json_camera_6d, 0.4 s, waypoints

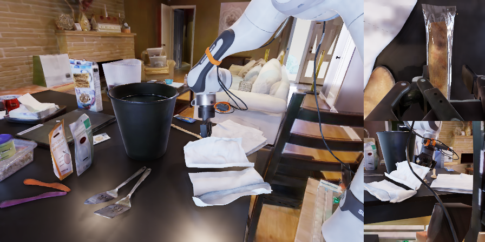R 114 100 878, 3 100 7, -32 8 -94, 49. Camera 481, 3 -91 -41
{"arm": {"position": [0.114, 0.100, 0.878], "rotation": [0.945, -0.007, -0.326, -0.325, 0.080, -0.942], "gripper": 0.049}}

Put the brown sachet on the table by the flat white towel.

{"arm": {"position": [0.120, 0.038, 0.871], "rotation": [0.938, -0.001, -0.346, -0.344, 0.097, -0.934], "gripper": 0.049}}
